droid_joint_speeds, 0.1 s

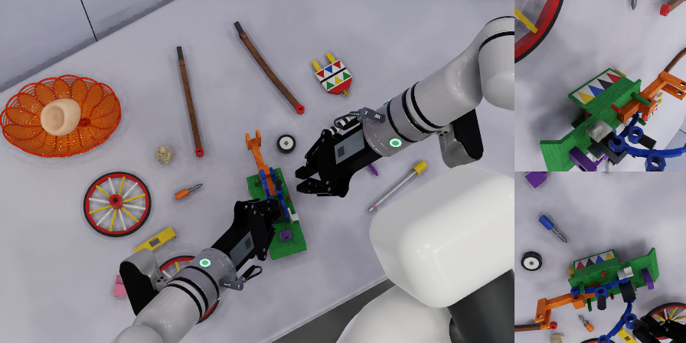R joints 23 115 -97 -123 -128 -97 351, 270 -9 195, 20 59 -79, -87 48 14, 15. L joints 5 -102 110 98 95 52 130, 277 35 122, 32 -80 -50, 68 -18 71, 10. Camera 14 224 1205, 28 -17 -94, -53 -85 0

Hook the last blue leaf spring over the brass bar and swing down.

[0.00, 0.00, 0.00, 0.00, 0.00, 0.00, 0.00, 0.76, -0.01, -0.03, 0.00, -0.08, -0.02, -0.01, 0.07, 1.00]
